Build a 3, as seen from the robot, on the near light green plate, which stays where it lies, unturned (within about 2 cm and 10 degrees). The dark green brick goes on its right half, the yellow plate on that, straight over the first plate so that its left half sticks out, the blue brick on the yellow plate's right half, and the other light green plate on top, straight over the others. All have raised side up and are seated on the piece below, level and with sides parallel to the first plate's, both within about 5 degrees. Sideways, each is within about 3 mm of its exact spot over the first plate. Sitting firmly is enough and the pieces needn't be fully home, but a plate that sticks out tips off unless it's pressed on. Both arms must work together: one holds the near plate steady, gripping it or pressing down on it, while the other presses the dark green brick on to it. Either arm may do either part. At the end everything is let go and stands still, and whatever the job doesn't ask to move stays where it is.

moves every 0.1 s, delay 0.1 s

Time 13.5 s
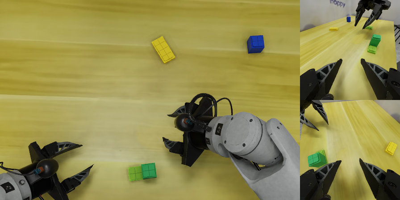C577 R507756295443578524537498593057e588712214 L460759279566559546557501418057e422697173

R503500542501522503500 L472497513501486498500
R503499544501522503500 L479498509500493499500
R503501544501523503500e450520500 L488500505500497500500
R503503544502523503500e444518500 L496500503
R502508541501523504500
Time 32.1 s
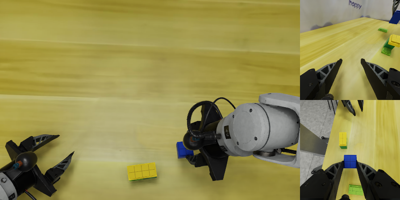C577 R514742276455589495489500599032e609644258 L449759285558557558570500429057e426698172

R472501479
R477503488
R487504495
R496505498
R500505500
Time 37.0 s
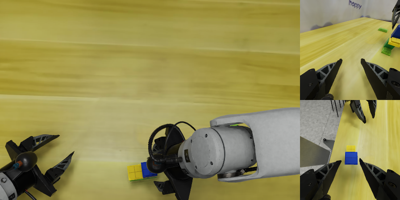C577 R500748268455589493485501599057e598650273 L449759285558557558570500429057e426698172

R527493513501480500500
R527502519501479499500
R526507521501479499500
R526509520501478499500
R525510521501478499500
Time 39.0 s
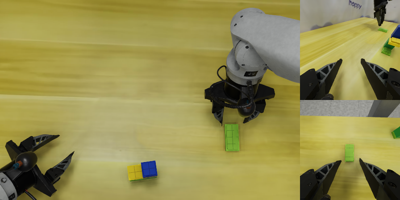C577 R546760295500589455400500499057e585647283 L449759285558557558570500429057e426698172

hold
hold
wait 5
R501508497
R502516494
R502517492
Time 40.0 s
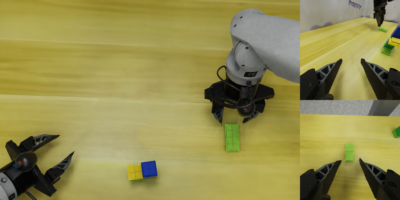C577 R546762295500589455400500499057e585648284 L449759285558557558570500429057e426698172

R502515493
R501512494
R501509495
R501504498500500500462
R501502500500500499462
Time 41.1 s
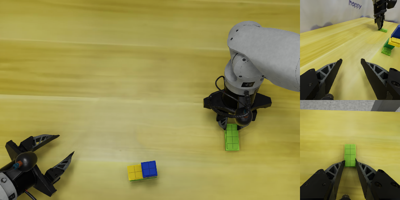C577 R546768292500589454400500500031e585652283 L449759285558557558570500429057e426698172

R494477499500513499490
R489479496500517499490
R490485495501515500490
R490488495500513500490
R495493496499507500490
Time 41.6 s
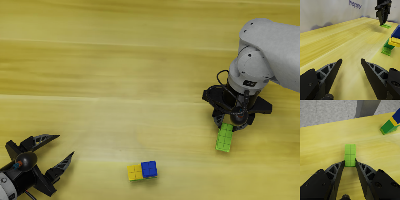C577 R541759291489589456403500525031e589646280 L449759285558557558570500429057e426698172

R500498499
R502500499
R502500499
hold
R502500499
R502500499
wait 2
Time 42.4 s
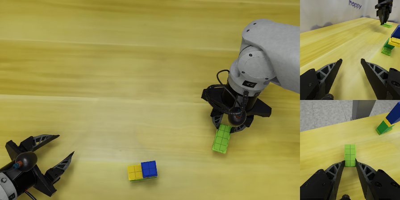C577 R540758290487589456404500528031e590644279 L449759285558557558570500429057e426698172

R492493498501504500490
R483488496501508500490
R478485495500514500490
R477484496500519500490
R478484496500520500490
R477484496500520501490
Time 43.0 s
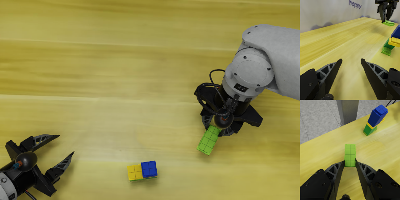C577 R531752288478589461414501551031e593641277 L449759285558557558570500429057e426698172

R477484495500520501490
R477484495501520501490
R477484495501520501490
R477484495500520501490
R477484496500520501490
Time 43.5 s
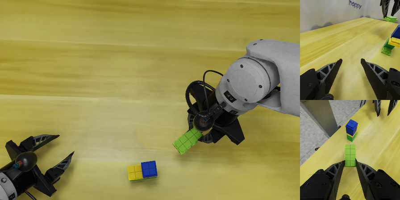C577 R520745286464589472440501580031e598639271 L449759285558557558570500429057e426698172

R478484495500520501490
R478485494500520501490
R477485494501520500490
R478489489501518500490
R479493483500517501490
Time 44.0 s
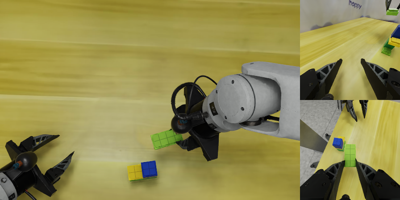C577 R509737284457589489475500597031e602639267 L449759285558557558570500429057e426698172

R484498480499509501490
R488501480
R493504490
R497506496
R499505500
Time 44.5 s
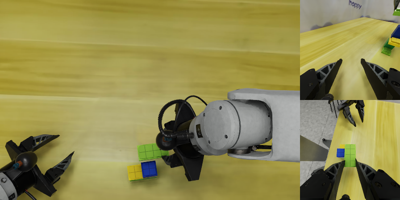C577 R503737277455589494486500599031e602642268 L449759285558557558570500429057e426698172

R500504501
R500503500
R500502500
hold
hold
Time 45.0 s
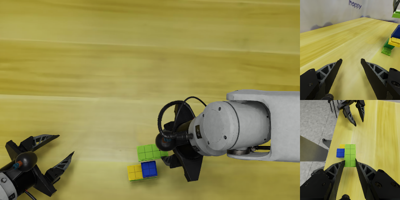C577 R503738277455589494486500599031e602643268 L449759285558557558570500429057e426698172

R495502493
R491503485
R489503479
R490502481
R494501488
R495502491
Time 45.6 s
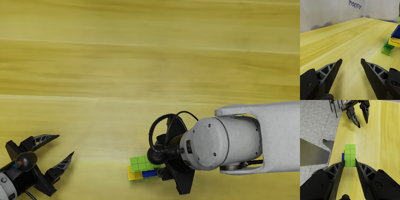C577 R499740271455589494486500599031e600645271 L449759285558557558570500429057e426698172

R495504492
R496503492
R498503496
R499504499
R500504500
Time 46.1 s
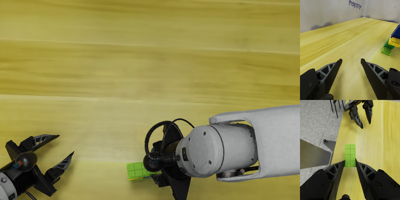C577 R497741268455589494486500599031e598647273 L449759285558557558570500429057e426698172

R500504501
R500504500
R500503500
R500503500
R500504501
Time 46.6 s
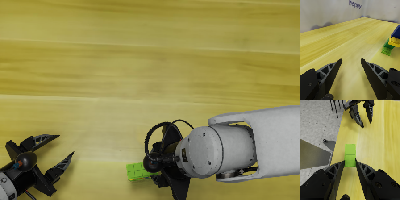C577 R497743268455589494486500599031e598648273 L449759285558557558570500429057e426698172

R501505500
R502505500
R501503500
R501503500
R501502500
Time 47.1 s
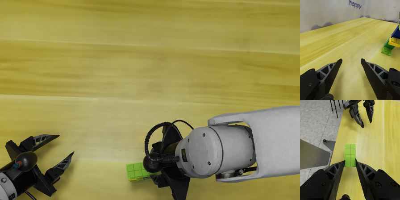C577 R497744268454589494486500599031e598649274 L449759285558557558570500429057e426698172

R501502500
R501502500
R501502500
R501502501
R501502501
R502502500
R502502500
R501502500
R501502500
R502502501
R502502501500501499527
R502502500500501499527
R500501500499500500518
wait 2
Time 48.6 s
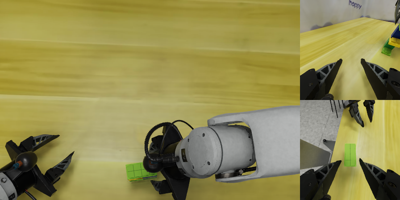C577 R497744268455589494486500599057e598648273 L449759285558557558570500429057e426698172

hold
hold
R510494502
R519487503
R525483505
R528483505
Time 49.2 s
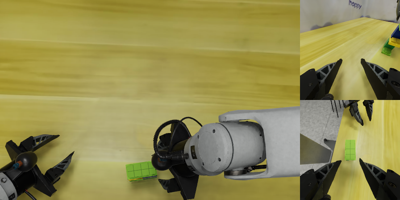C577 R502741269455589493486501599057e602646268 L449759285558557558570500429057e426698172

R524487505
R518491504
R509496502
R502498501
hold
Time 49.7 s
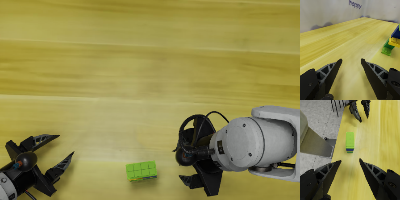C577 R512737270455589493486501599057e610643256 L449759285558557558570500429057e426698172

hold
hold
hold
hold
hold
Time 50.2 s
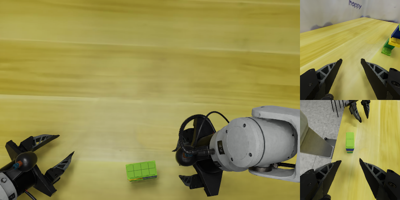C577 R512737270455589493486500599057e610643256 L449759285558557558570500429057e426698172

hold
hold
hold
hold
hold
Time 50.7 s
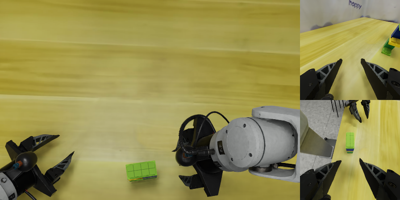C577 R511737270455589493486500599057e610643256 L449759285558557558570500429057e426698172

hold
hold
hold
hold
hold
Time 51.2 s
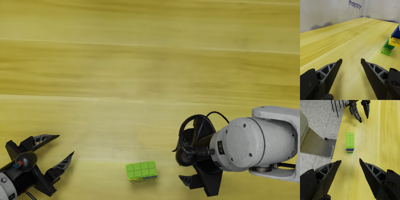C577 R511737270455589493486500599057e610643256 L449759285558557558570500429057e426698172

done
